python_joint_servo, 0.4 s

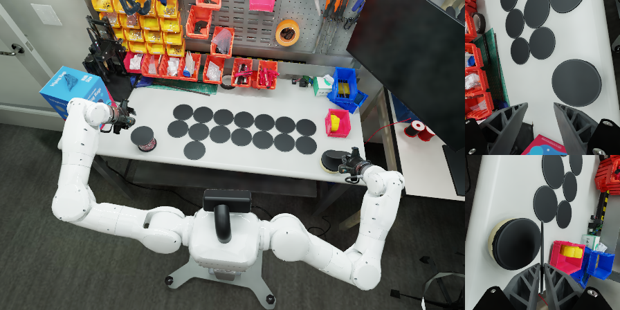R joints 47 28 -19 -104 -4 -23 73, 393 -509 146, 69 14 -71, 69 14 71, 4. L joints -71 -16 58 -80 -19 -19 -72, 495 448 222, 50 -17 -85, -80 27 -53, 32. Camera -194 -13 1202, 48 1 -88, 5 -100 2
right.servo_j([0.825, 0.489, -0.340, -1.813, -0.077, -0.410, 1.268])
right.gripper.move(0.004)
left.servo_j([-1.247, -0.280, 1.009, -1.401, -0.328, -0.335, -1.252])
left.gripper.move(0.032)

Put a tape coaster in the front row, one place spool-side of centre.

right.servo_j([0.788, 0.475, -0.310, -1.815, -0.067, -0.401, 1.262])
right.gripper.move(0.000)
